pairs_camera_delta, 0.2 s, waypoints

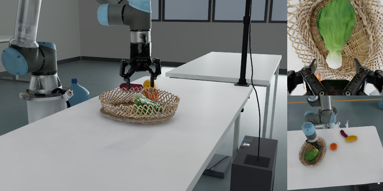R -11 -29 1240, 0 97 25, -95 8 -30, 88. Camera 363, 0 -97 -24

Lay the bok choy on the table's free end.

position x=+1 y=+5 z=+1 rotation rx=+0.0 ry=-0.3 rz=-0.1 grip=-16
